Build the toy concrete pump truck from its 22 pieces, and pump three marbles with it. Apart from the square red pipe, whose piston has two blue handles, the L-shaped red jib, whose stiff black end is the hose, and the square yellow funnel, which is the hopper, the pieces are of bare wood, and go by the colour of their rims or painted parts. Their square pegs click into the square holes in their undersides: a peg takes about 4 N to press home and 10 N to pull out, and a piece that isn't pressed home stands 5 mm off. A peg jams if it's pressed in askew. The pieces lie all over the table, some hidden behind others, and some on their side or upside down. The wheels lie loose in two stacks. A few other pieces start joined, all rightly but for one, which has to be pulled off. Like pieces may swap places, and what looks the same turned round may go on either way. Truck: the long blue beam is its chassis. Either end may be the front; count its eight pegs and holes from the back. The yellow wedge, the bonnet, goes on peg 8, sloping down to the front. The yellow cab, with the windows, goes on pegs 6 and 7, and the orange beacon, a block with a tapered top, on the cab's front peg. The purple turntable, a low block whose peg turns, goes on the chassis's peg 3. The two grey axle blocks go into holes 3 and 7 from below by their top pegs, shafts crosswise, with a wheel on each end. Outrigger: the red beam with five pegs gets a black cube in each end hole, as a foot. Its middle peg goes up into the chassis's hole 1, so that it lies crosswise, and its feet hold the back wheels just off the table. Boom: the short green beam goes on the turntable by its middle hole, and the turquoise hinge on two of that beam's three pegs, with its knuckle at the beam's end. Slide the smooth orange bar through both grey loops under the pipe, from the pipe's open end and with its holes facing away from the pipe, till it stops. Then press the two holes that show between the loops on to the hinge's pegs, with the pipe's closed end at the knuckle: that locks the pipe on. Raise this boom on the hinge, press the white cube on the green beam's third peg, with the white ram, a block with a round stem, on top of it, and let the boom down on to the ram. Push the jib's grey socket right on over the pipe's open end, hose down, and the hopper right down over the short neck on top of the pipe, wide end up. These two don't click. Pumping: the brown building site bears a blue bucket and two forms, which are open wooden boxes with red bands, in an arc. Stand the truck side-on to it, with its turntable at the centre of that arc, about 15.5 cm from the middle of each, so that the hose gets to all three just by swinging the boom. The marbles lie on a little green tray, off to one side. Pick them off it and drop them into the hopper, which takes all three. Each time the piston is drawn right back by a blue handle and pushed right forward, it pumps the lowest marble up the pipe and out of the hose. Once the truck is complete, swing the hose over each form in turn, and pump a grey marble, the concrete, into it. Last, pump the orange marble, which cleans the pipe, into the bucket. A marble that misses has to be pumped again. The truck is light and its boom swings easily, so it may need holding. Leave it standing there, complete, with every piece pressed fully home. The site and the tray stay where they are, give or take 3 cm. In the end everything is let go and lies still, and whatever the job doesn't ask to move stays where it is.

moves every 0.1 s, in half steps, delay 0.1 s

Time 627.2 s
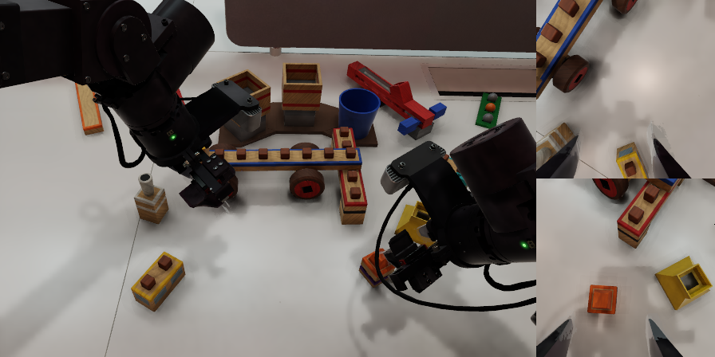C547 R543615325473584547584497554058 L482604341526595518564497423055

R486512488501510508500 L463506463497464511500
R486492502503504510500 L458506453497458511500
R487488504503500510500 L451520446497460511500
R488490502501500508500 L446532450497466511500
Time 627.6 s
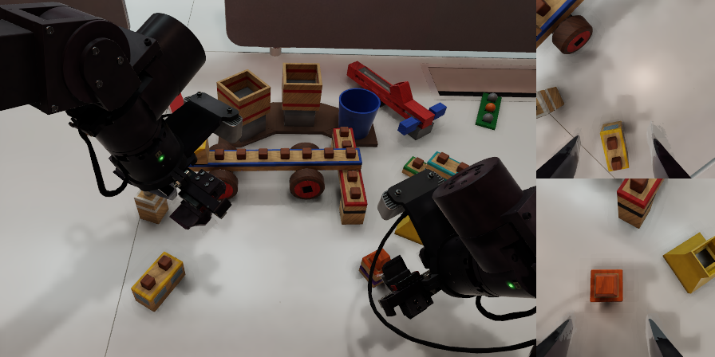C547 R543618323475584549587497550058 L477604331520596521579497438055

R488490502501500508500 L454534460499472511500
R488488502501498508500 L463534476501482510500
R488490502500498506500 L470534486502492508500
R492494501 L472534492504496507500
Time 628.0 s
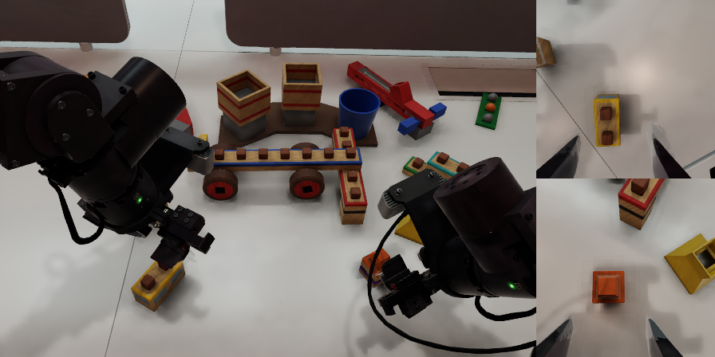C547 R542617323473583549587499550058 L472610324516597520585497447055

R496496501 L477526495504496507500
L479522498504496507500
L479520500502498508500
L479520500502498508500
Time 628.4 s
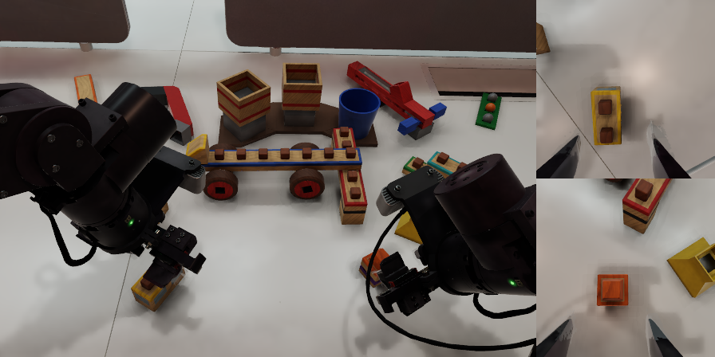C547 R541617324472583549587500550058 L470613322516596521585497448055

L481520500502498508500
L480518498502498508500
L481516500502498508500
L484512501502498508500
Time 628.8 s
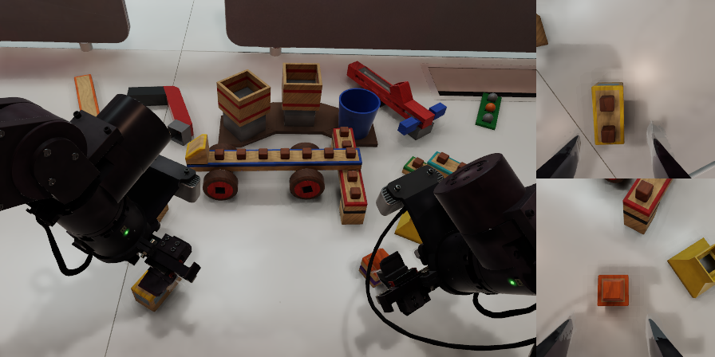C547 R541617324472583549587500550058 L469615321516596521585497448055

L487510504502498508500
L487508504502498506500
L487508504502498506500
L486508502502498508500
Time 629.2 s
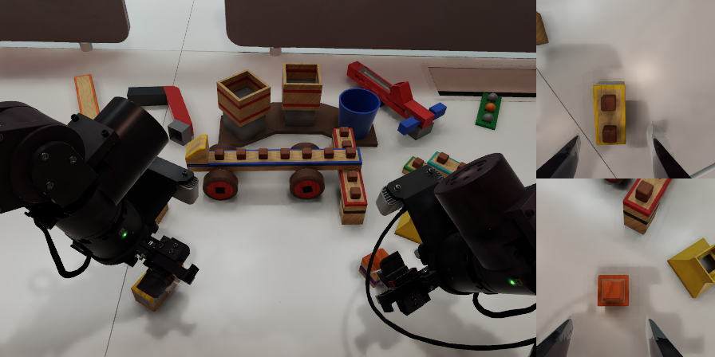C547 R541617324472583549587500550058 L468616321516596521585498448055

L488508502502498508500
L490506503502498506500
L494504502
hold
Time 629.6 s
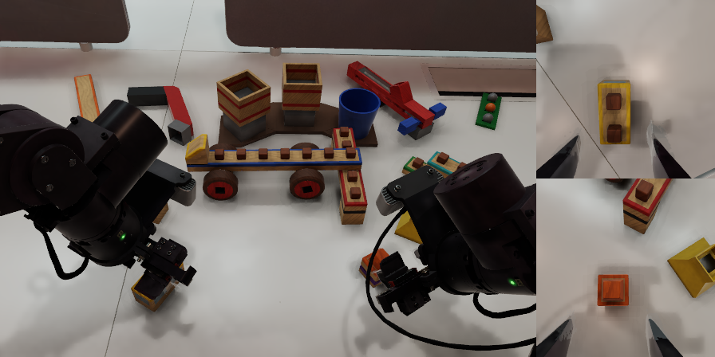C547 R541617324472583549587500550058 L467616321514597522586500448055

hold
hold
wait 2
R494516508 L502518506
R488528516 L505532509
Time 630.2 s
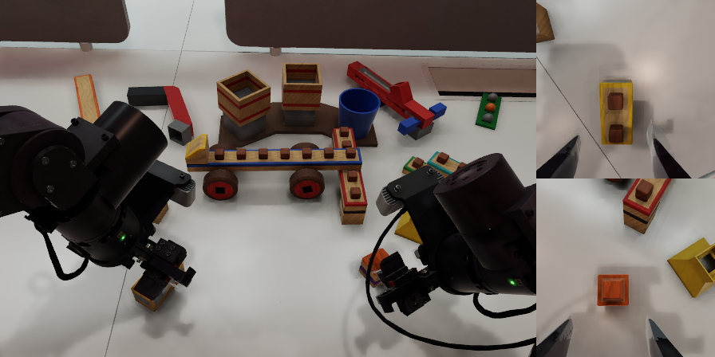C547 R541618324472583548587500550058 L467618322513597522586500448055

R487528519 L505534509
R488522516 L505526509
R490516514 L505520509
R491514511 L504516507
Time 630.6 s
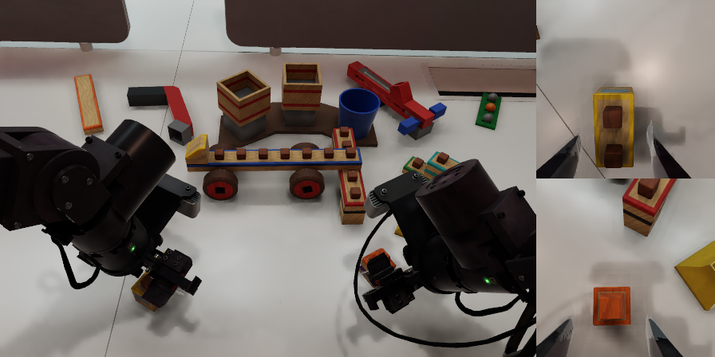C547 R539623327472583548587500549058 L468624323513597522586500449055

R494510508 L504510505
R496510508 L501510504
R498512507 L501512504
R495512506 L501514504
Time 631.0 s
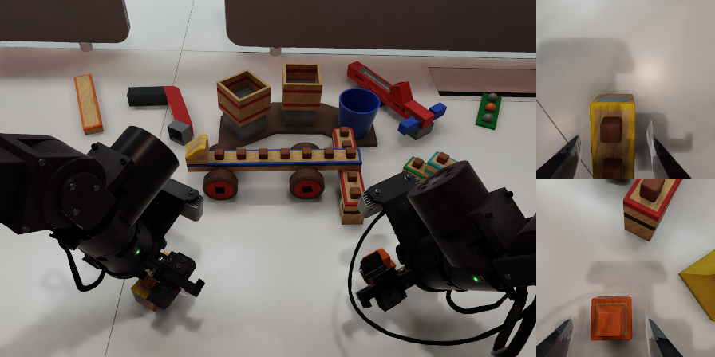C547 R538625328472583548587501549058 L468626323513597522586500449055

R495512506 L504514505
R497508505 L503508503
hold
R500500500502498499460 L501500502500500500460
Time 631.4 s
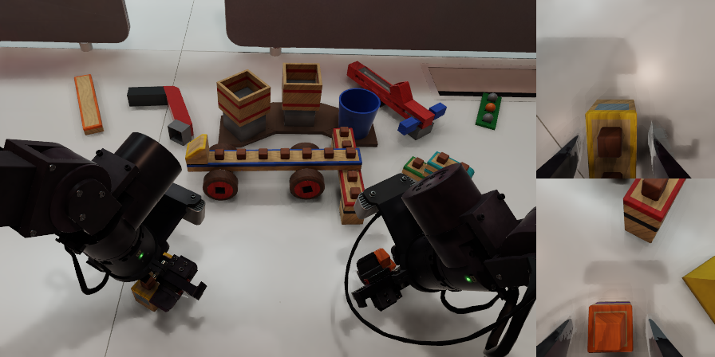C547 R537626329472583548587501549058 L468628324513597522586500449055

R500502500502498499460 L500500500500500500460
R500502500502498499460 L500500500500500500460
R500500500500500500470 L500498500500500500470
R502500499500500500470 L500498500500500500470
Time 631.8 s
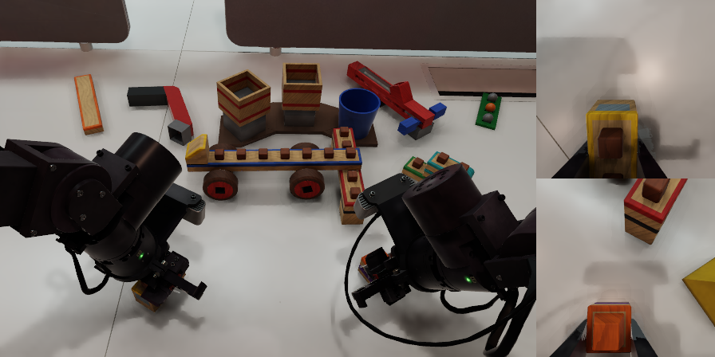C547 R537626329472583549587500550031 L468628324513597522586501449031

R502500499500500500470 L500500500500500500469
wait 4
R499476498 L504472505
R499450498500496500490 L507444508
R497450503501486502490 L514430517502508499490
R496466501501476502490 L516434518498516501490
